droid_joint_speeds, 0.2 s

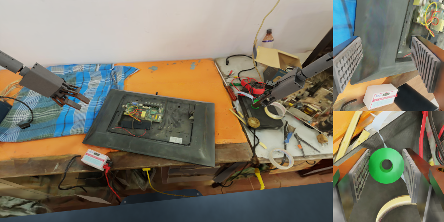R joints -95 37 107 -107 83 84 -27, 495 -475 76, 22 26 -94, 77 -64 1, 33. L joints 40 54 -61 -82 -96 82 -38, 511 298 129, -6 -59 -80, -3 -81 59, 51. Torso joints 26. Base. Head -6 53. Camera 61 -5 634, 60 -6 -80, -10 -100 1

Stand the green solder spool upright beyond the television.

[0.01, -0.09, 0.10, -0.05, 0.11, 0.08, 0.08, 0.65, 0.00, 0.00, 0.00, 0.00, 0.00, 0.00, 0.00, 0.34, 0.000, 0.000, 0.000, 0.00, 0.00, 0.00]
